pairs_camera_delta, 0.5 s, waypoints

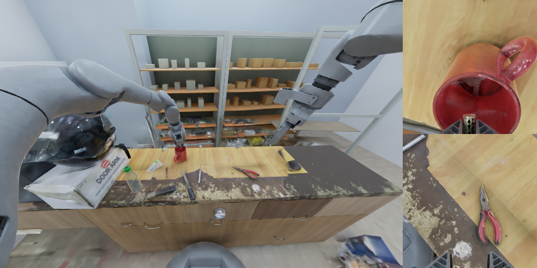R 325 24 521, -20 72 66, 64 -42 65, 32. L -150 85 833, -1 62 78, -94 26 -22, 8. Base. Camera 636, 0 -84 -54

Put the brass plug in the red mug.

R: position x=+0 y=+0 z=+0 rotation rx=+0.1 ry=+0.0 rz=+0.0 grip=+2 | L: position x=+1 y=+24 z=+14 rotation rx=-0.2 ry=+0.2 rz=+0.1 grip=-8 | base forward=+0 left=+0 turn_left=+0.0
